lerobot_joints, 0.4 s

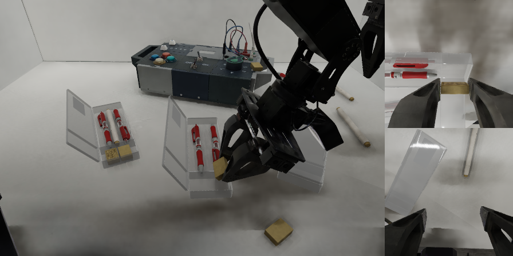R joints -4 -14 43 -1 60 -5, 248 -311 168, -1 0 -100, 4 -100 0, 68. L joints -70 39 -1 9 79 12, 153 -45 55, -2 47 -88, -100 -4 0, 32. Camera -104 13 312, 81 0 -59, -1 -100 0
{"right_j1.pos": -4.0, "right_j2.pos": -14.1, "right_j3.pos": 43.3, "right_j4.pos": -1.1, "right_j5.pos": 60.1, "right_j6.pos": -4.6, "right_grip.pos": 100, "left_j1.pos": -70.1, "left_j2.pos": 39.0, "left_j3.pos": -0.5, "left_j4.pos": 9.3, "left_j5.pos": 78.9, "left_j6.pos": 12.5, "left_grip.pos": 47}

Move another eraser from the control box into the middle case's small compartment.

{"right_j1.pos": -4.0, "right_j2.pos": -14.1, "right_j3.pos": 43.3, "right_j4.pos": -1.1, "right_j5.pos": 60.1, "right_j6.pos": -4.6, "right_grip.pos": 100, "left_j1.pos": -70.7, "left_j2.pos": 40.4, "left_j3.pos": -0.7, "left_j4.pos": 9.6, "left_j5.pos": 78.7, "left_j6.pos": 12.1, "left_grip.pos": 0}
